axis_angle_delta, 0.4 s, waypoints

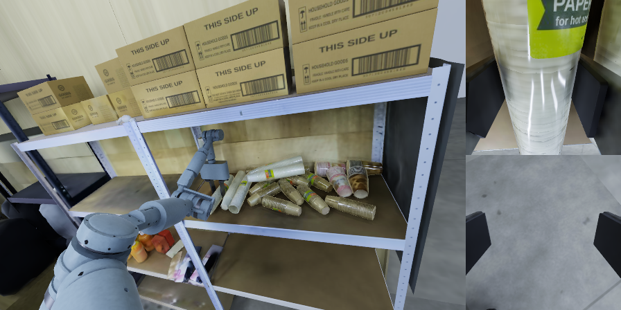R 564 -420 -286, 57 -2 -82, 0 -100 3, 88. L 487 837 29, -14 -8 -99, 46 -89 0, 45. Base. Head 54 32. Camera 145 33 613, 47 78 -41, 77 -59 -24

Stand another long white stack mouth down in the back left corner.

right position: 0.1 0.0 0.0; rotation: 0.92 -0.17 -0.36 0.1; gripper: 8.8
left position: 0.6 0.4 1.7; rotation: 0.76 -0.50 0.41 3.1; gripper: 4.2
base: 0.0 0.0 -0.1
head: -0.1 0.0
